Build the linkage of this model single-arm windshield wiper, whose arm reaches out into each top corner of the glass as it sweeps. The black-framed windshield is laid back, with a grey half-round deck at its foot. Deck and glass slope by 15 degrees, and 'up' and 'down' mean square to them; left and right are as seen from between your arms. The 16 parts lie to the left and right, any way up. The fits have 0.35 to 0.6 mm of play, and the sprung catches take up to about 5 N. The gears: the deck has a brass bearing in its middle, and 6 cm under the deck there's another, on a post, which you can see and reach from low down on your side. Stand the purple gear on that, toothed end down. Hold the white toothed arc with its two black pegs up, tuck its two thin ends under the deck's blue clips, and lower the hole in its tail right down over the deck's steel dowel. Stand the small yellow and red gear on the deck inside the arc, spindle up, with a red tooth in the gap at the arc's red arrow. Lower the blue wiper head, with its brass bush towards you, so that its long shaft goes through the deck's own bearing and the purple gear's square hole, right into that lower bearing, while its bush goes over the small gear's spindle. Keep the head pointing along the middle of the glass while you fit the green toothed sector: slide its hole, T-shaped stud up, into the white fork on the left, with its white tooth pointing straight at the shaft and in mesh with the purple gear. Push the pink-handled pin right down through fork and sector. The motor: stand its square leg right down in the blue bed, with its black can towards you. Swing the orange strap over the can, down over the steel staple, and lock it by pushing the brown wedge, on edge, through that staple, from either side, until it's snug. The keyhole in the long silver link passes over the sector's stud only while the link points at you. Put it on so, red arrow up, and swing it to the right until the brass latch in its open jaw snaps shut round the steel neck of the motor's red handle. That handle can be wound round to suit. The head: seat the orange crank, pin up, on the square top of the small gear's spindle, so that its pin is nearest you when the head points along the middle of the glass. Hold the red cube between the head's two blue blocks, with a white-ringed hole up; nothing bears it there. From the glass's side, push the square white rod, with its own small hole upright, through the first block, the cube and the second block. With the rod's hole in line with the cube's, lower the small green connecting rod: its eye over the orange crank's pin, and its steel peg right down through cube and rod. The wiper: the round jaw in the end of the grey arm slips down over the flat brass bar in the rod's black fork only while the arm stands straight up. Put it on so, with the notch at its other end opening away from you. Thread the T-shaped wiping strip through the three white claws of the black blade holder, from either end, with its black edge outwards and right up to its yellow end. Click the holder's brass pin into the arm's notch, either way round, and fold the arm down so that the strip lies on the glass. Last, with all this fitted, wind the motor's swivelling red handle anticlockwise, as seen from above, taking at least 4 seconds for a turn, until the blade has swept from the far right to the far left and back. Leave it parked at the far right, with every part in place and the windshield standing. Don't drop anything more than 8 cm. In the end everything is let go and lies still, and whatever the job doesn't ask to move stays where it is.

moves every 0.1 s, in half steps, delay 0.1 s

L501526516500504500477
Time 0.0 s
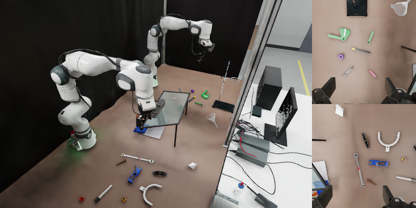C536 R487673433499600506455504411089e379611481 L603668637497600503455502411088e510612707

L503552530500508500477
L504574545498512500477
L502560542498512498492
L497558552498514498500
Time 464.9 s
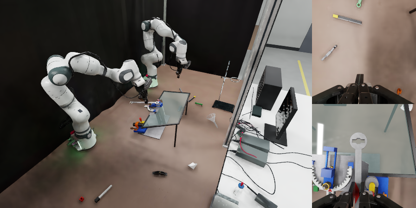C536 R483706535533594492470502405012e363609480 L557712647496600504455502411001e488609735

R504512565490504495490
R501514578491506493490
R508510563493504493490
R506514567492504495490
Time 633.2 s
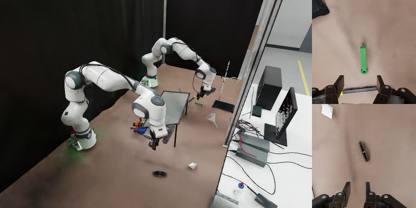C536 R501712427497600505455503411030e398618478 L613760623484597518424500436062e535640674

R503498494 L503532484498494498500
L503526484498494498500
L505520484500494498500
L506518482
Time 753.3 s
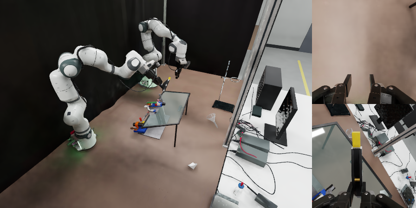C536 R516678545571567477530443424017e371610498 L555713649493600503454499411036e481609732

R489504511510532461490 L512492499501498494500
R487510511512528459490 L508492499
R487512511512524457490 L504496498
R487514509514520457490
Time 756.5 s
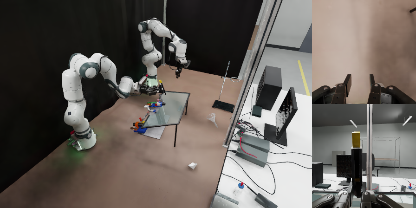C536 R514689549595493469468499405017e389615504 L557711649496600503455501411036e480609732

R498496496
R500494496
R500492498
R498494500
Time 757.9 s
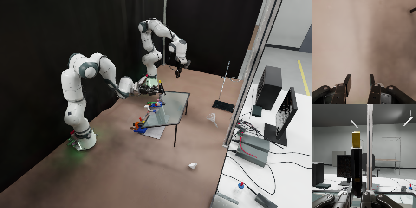C536 R513689548595492469469499405017e388615504 L557712649496600503455501411036e481609731

R504510498
R506514499
R506518501
R508516501
R508516503
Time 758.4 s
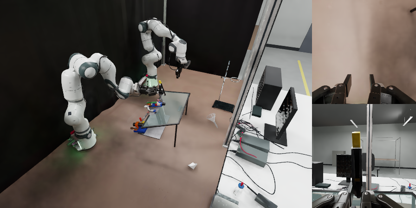C536 R513690547595493469469499405017e388615504 L557712649496600503455501411036e481609731

R508514505
R507512507
R507512507
R507512507
R507512507
R508510505
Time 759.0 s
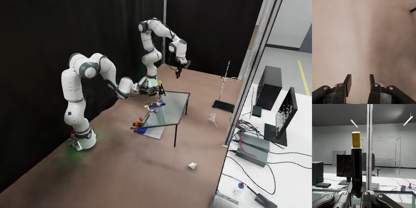C536 R513691547595493469469499405017e389615504 L557712649496600503455501411036e481609731

R506504503
R506500503
R506496503
R504496502
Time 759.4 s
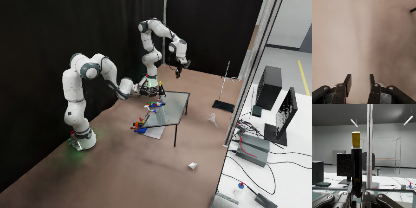C536 R514692548595493469469499405017e390615505 L557712649496600503455501411036e481609731

R502496502
hold
hold
hold
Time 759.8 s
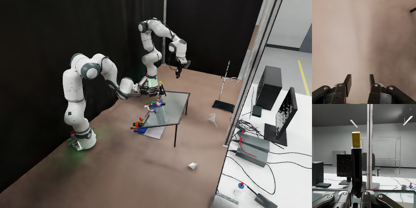C536 R514692548595493469469500405017e391616505 L557712649496600503455501411036e481609731

hold
R498504498
R500506498
R500510498
R502512498
R502512498
R504512498
R504512498
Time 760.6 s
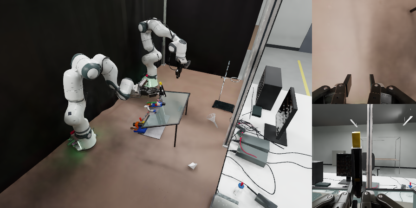C536 R515693548595493469469499405017e392616505 L557712649496600503455501411036e481609731

R504512498
R506512499
R506510499
R506510499
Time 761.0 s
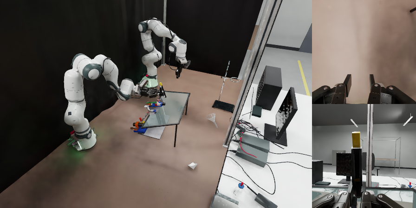C536 R515695548595493469469498405017e393617505 L557712649496600503455501411036e481609731

R506512499
R504508500
R504506500
hold
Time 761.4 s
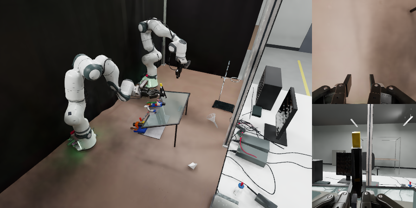C536 R515696547595493469468498405017e394617505 L557712649496600503455501411036e481609731

hold
hold
hold
R502506500
R502512500500498500490
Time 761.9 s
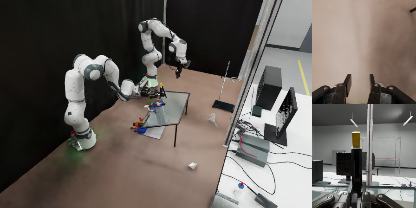C536 R516696547595493469469499405017e395617505 L557712649496600503455501411036e481609731

R502516502
R504520500500496502490
R502520500
R502520500
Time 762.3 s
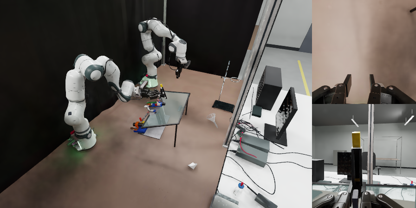C536 R516698548595493470470499405017e396618505 L557712649496600503455501411036e481609731

R502518500500496500490
R502518502
R500514500
R498508500
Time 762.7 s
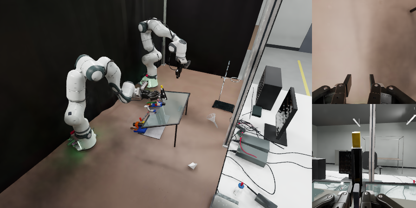C536 R517701548596493472471499404017e398619505 L557712649496600503455501411036e481609731

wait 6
R494502499
R492506499
R492506499
R492506499
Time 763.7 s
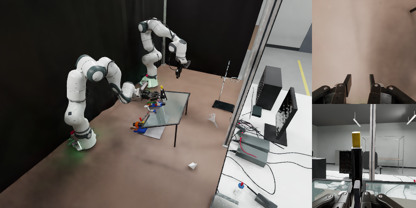C536 R517702548596493472472499404017e398619506 L557712649496600503455501411036e481609731

R492508497
R492508495
R494506495
R496504498
hold
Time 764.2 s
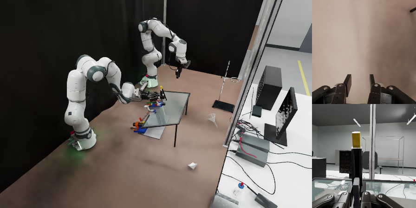C536 R516703548596493472472499404017e399619506 L557712649496600503455501411036e481609731

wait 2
R496500502
R494500501
R492500501
R490502501
R488502501
R488500501
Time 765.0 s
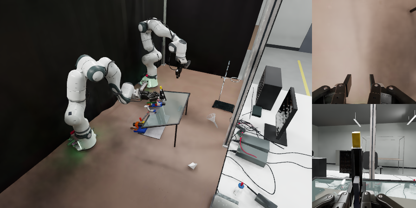C536 R515703548596492472472498404017e398619506 L557712649496600503455501411036e481609731

R490500501
R490500501
R490500501
R490498501
R490498501
R490498501
R492498501
R492498501
R492496501
R496494500
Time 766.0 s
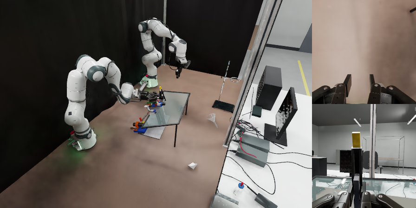C536 R514704549596493472472498404017e398619506 L557712649496600503455501411036e481609731

R498492498
R500492496
R502490496
R500494498
R498496498
R496500500
R496502500
R492502501
R490504503
R486504503
R484504505
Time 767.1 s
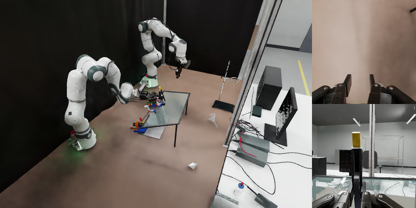C536 R513704549596493472472499404017e398619506 L557712649496600503455501411036e481609731

R481504506
R479506508
R477506510
R473506510
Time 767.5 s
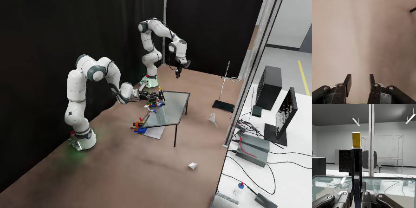C536 R513704548595493471471499404017e398619506 L557712649496600503455501411036e481609731

R473506510
R473506512
R475506512
R475506512
R475506512
R475506512
R475506512
R475506512
R479504510
R483502510
R487500509
R491498507
R495498506
R499496506
R504494504
R508492503
R508492503
R508492503
R506492503
R506492503
R506492503
R506492503
R506492503
R506492503
R504492504
R499490506
R497490506
R493492507
R491492509
R487494509
R485496511
R481498510
R479498512
R475500512
R473502514
R470504515
R470504515
R470504515
R470504515
R470504515
R470502515
R470502515
R470502515
R470502515
R477502512498500500490
R481502510
R485502509498502500490
R491500507
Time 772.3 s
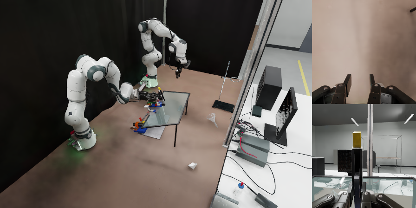C536 R512704548595493470470500405017e398619507 L557712649496600503455501411036e481609731

R496500504498504502490
R502500502
R506498503501504510490
R512498501504502520490
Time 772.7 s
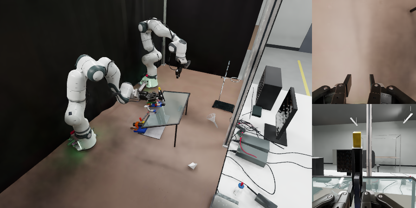C536 R512704547595494469469500405017e398619506 L557712649496600503455501411036e481609731

R516496501505502529490
R520496500507500535490
R516496497504498526490
R516496497503498516490
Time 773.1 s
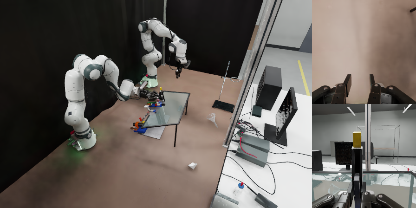C536 R513704548594506467467501406017e394617505 L557712649496600503455501411036e480609731

R514496497499498508490
R514498499
R512498501
R512498499
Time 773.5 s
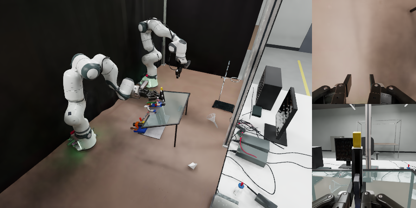C536 R513704547594510468467501405017e392616504 L557712649496600503455501411036e480609731

R512498501
R512498499
R508500501
R504506500
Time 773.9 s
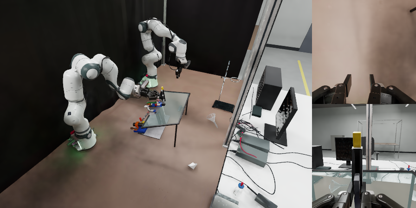C536 R515703547594510468468500405017e391616504 L557712649496600503455501411036e480609731

R502510500
R500510500
R500508500
R500508500
R500506500497500490490
R498504500494500481490
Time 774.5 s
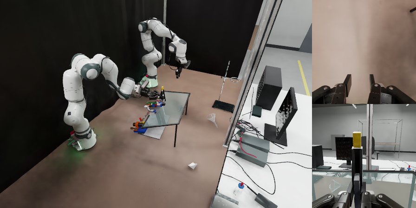C536 R515703547594511468468499405017e392616504 L557712649496600503455501411036e480609731

R496502504491500471490
R493502509489498465490
R495506514494496473490
R497506514498496482490
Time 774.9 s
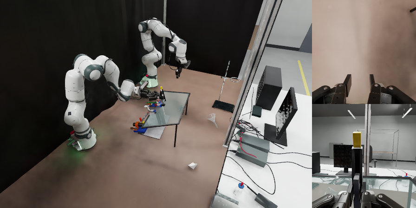C536 R514702546594499466466497406017e395618505 L557712649496600503455501411036e480609731

R499502512501494488490
R501500510503494492490
R501500510503494492490
R501500510503494492490
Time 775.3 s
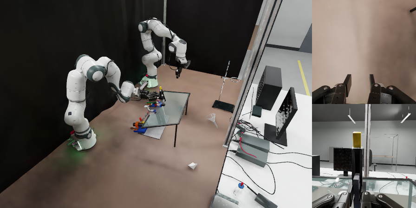C536 R514703546594495466466498406017e398619506 L557712649496600503455501411036e480609731

R499502508501496494490
R497502506
R498502504
hold
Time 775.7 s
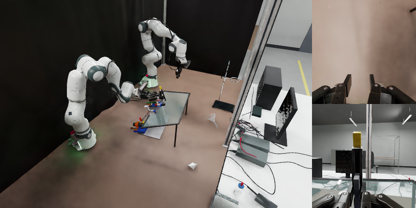C536 R514702547594493468468499405017e398619507 L557712649496600503455501411036e480609731

hold
R498506500
R498508502
R496512502
R496516502
R494516501
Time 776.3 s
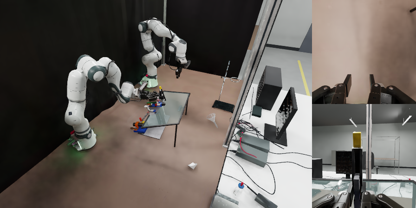C536 R514702548594492468468499405017e399620507 L557712649496600503455501411036e480609731

R492518503
R488518505
R486518505
R484518505
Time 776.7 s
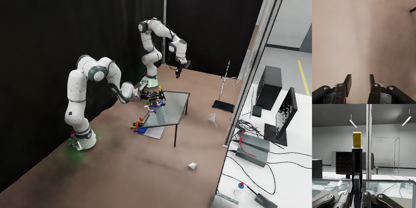C536 R514703548594491468468499405017e399620507 L557712649496600503455501411036e480609731

R486514503
R486516501
R482516502
R480516504
R478516504
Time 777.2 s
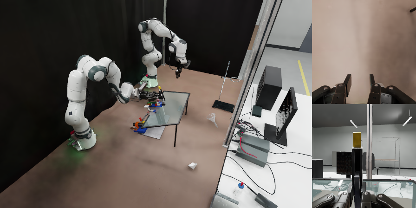C536 R513703548594491469468499405017e399620507 L557712649496600503455501411036e480609731

R475516506
R473516506
R473516506
R473516506
R473516506
R473516506
R473516506
R473516506
R475516506
R475516506
R480514504
R486514503
R490512503501498506490
R496510502
R500508500501496506490
R506506501501496508490
R510506499504496518490
R512506495508498527490
R515504493509498535490
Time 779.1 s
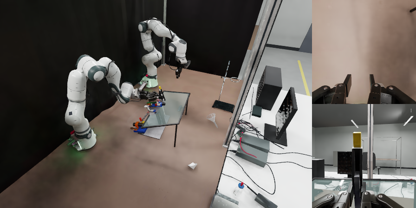C536 R514703549595493470470500405017e398619507 L557712649496600503455501411036e480609731

R515502485508502539490
R510496483505504529490
R503492484502506520490
R499494488501506512490
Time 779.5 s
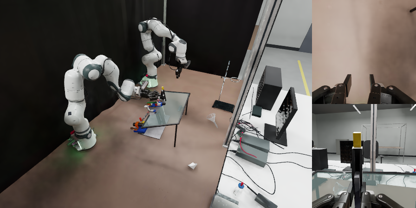C536 R516704549596507473472500404017e394617505 L557712649496600503455501411036e480609731

R499494490499506510490
R499494490499506508490
R499494490499506508490
R499494492499504506490
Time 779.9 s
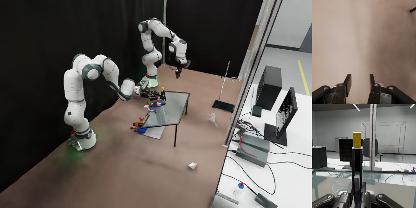C536 R516704548595509471471499404017e393616504 L557712649496600503455501411036e480609731

R501494494
R500494496
R500494498
R500496500
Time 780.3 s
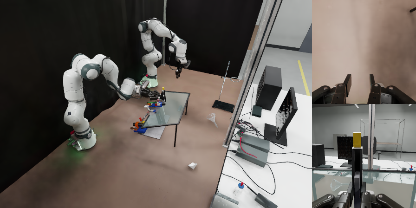C536 R516704547595511470470499405017e392616504 L557712649496600503455501411036e480609731

R500496502
hold
R504498498505502514490
R509502495511504529490
R517500494514502541490
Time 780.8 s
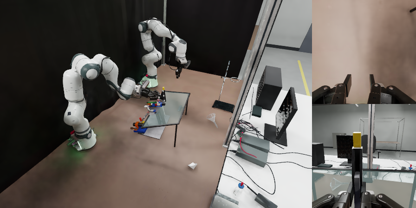C536 R516704547594515469469499405017e391615503 L557712649496600503455501411036e480609731

R523500490516500546490
R527504488516500548490
R531506487516500548490
R533510487516500546490
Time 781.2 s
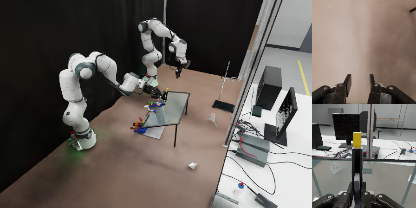C536 R518704547587540471469499405017e387613501 L557712649496600503455501411036e480609731

R535512487516500546490
R535518487516500546490
R535524487516500546490
R537532487514500547490
